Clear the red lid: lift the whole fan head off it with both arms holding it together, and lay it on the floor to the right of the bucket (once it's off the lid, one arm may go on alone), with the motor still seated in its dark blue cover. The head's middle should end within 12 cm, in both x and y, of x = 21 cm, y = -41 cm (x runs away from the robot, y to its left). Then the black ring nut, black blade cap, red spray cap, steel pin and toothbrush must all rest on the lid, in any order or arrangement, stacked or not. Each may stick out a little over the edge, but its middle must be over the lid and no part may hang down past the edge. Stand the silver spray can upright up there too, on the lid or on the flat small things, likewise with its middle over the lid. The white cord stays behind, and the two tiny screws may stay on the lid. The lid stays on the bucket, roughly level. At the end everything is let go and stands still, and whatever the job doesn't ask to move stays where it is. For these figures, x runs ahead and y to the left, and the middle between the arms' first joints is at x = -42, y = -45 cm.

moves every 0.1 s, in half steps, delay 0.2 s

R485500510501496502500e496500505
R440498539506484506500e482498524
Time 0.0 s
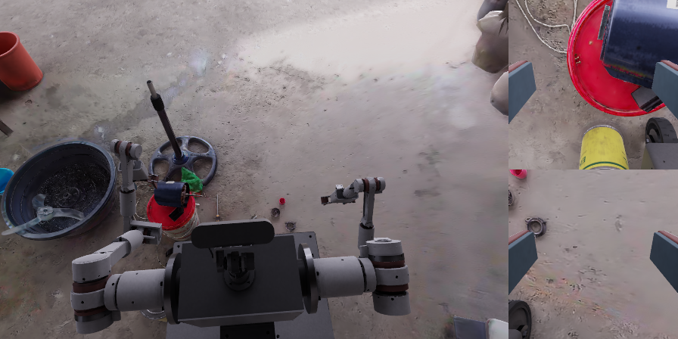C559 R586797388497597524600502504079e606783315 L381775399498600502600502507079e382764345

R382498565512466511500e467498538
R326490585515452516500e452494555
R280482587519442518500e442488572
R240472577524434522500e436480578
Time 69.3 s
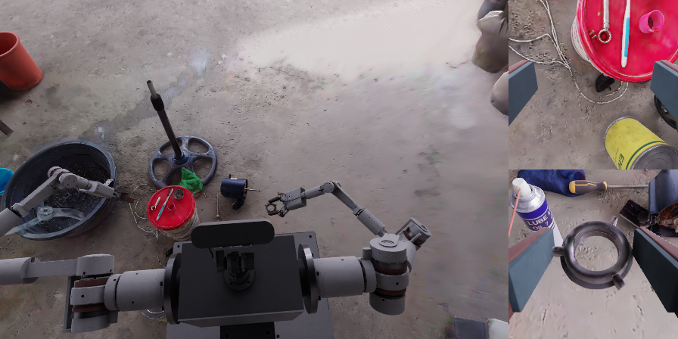C559 R512816394425566501503501600058e636766331 L362776385532594513593472474077e300689296

R484472505
R497492502
hold
hold
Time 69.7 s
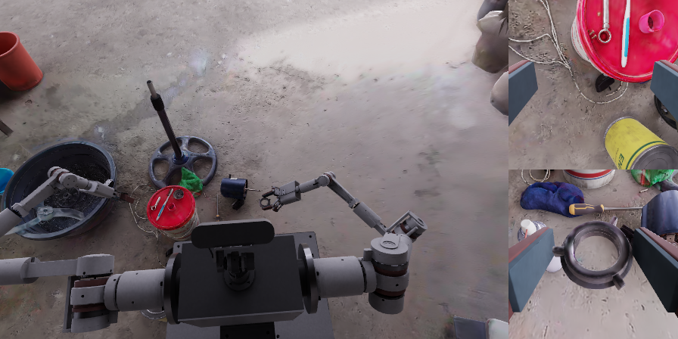C559 R507808395425566501502500600058e633764337 L362776385532594513593472474077e300689296

R486502504499502498490e490502507
R453506512497504499490e462508522
R408506520496508501490e429514541
R364506522494510499490e394516557
R327498517494510499490e362512566
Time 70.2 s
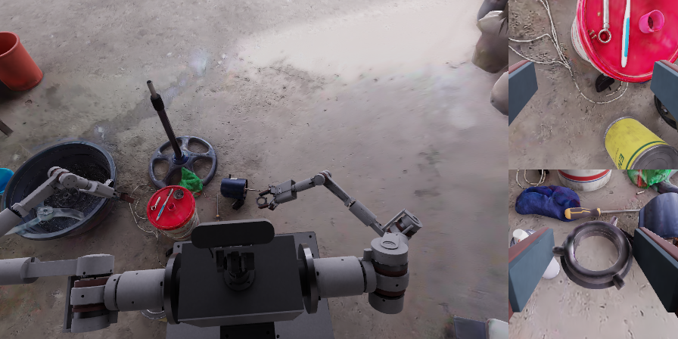C559 R498810398426567504507503600058e623766342 L362776385532594513593472474077e300689296

R304488511497510499490e345502566
R291476498500510500490e333488559
R289464480502508499490e328478548
R299456466504506499490e334468534
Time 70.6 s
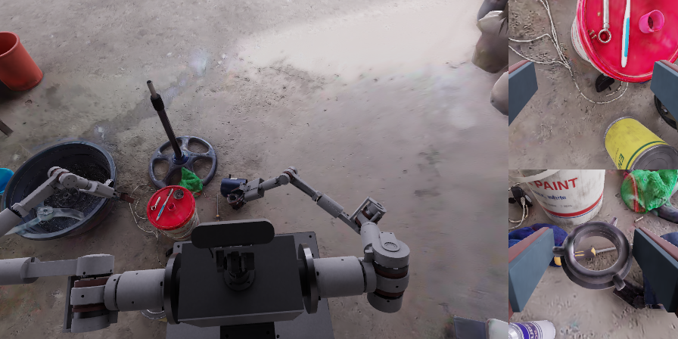C559 R458808402427568509517506598058e594766354 L362776385532594513593472474077e300689296

R318452459507506503490e353464520
R349454455507504503490e376464507
R387460459507502503490e406470499
R434474472e446482497
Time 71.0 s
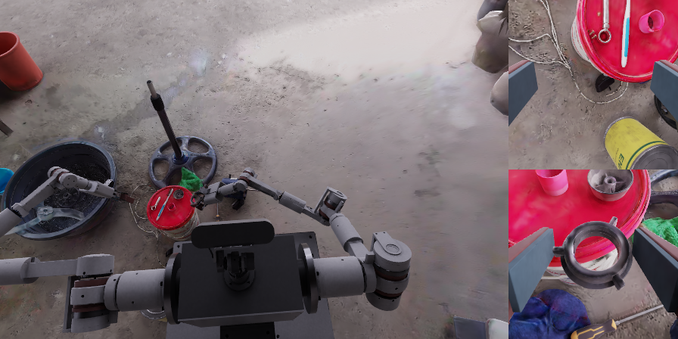C559 R420799395427567516523502597058e565760359 L362776385532594513593472474077e300689296

R475490488e478492500
R494498499
hold
hold
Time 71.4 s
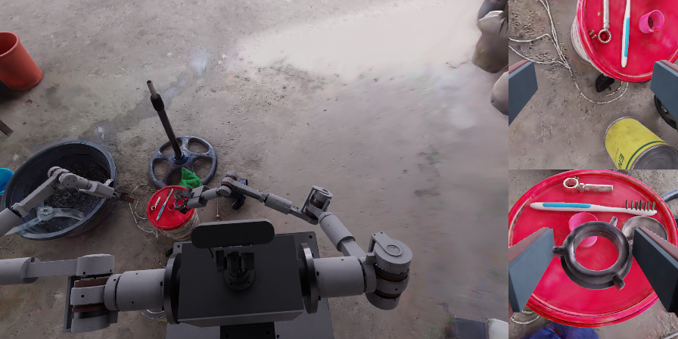C559 R411796392427566517523501597058e555757359 L362776385532594513593472474077e300689296

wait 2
R502512499
R502524499
R502528499e491534461
R502530499e487540451
